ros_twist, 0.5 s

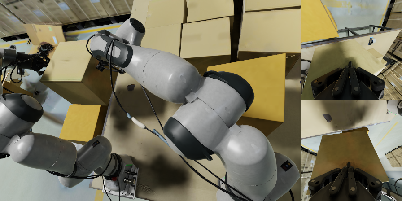R 443 348 425, -9 83 -55, -97 5 23, 0. L 463 627 443, 31 -48 -82, 93 -2 36, 0. Camera -1 -205 1038, 37 35 -86, 13 -94 -32

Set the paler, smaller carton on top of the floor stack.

right_twist: {linear: {x: -0.059, y: 0.085, z: -0.055}, angular: {x: 0.01, y: 0.07, z: -0.01}}
right_gripper: {position: 0.000}
left_twist: {linear: {x: -0.061, y: 0.088, z: -0.056}, angular: {x: 0.04, y: 0.01, z: 0.02}}
left_gripper: {position: 0.000}
